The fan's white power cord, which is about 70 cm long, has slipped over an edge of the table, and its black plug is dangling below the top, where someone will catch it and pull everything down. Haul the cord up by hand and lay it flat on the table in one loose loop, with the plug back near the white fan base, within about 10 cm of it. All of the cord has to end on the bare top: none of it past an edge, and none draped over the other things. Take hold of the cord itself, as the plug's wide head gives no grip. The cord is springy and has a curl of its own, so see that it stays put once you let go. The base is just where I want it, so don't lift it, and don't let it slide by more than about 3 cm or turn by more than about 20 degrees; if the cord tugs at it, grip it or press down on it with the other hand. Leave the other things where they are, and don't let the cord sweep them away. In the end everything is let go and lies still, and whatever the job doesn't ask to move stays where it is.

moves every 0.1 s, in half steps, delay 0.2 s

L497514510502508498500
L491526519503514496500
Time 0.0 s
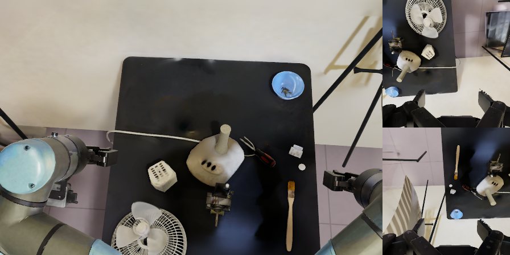C563 R580725337508585551401502512087 L444727352508587548401500516088

L482556540505528495500
L477574555505538493500
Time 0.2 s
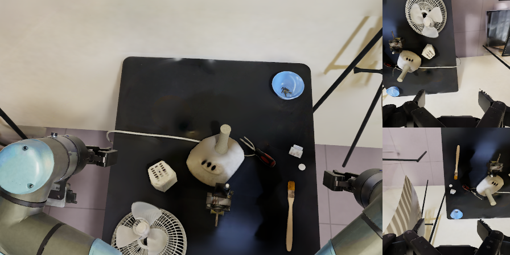C563 R580725337508585551401502512087 L444728353509587549402500518088

L469602572509552491492
L466610580510558489492
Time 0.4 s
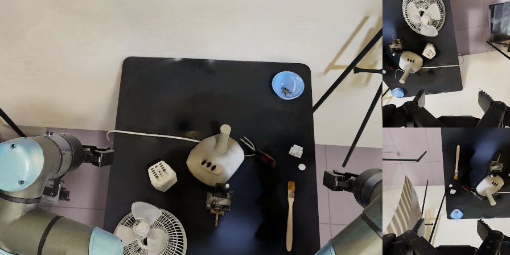C563 R580725337508585551401502512087 L442733357516586549404502527088

L461622585510564487488
L460622587510564487495
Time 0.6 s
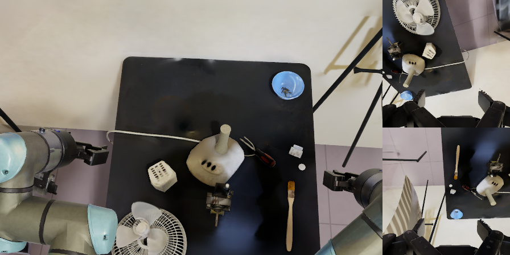C563 R580725337508585551401502512087 L440743364526584548410504543084

L458624587512564488491
L460620587512564488495
